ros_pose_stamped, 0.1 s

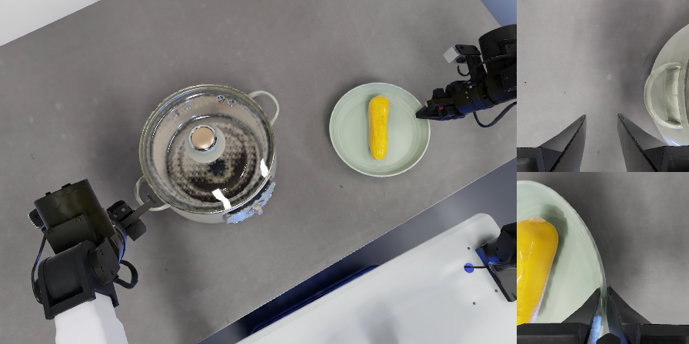R 301 -297 57, 25 44 -86, -15 -86 -49, 4. L 342 303 169, 35 8 -93, 23 -97 0, 25. Camera 184 124 809, 21 -10 -97, -45 -89 0
right_pose: {position: {x: 0.3012, y: -0.2967, z: 0.0565}, orientation: {x: -0.959, y: 0.105, z: -0.103, w: 0.242}}
right_gripper: {position: 0.0040}
left_pose: {position: {x: 0.3423, y: 0.3035, z: 0.1688}, orientation: {x: -0.977, y: -0.112, z: -0.181, w: 0.019}}
left_gripper: {position: 0.0251}

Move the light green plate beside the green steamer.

right_pose: {position: {x: 0.3293, y: -0.2809, z: 0.0596}, orientation: {x: -0.956, y: 0.110, z: -0.099, w: 0.253}}
right_gripper: {position: 0.0000}
left_gripper: {position: 0.0252}
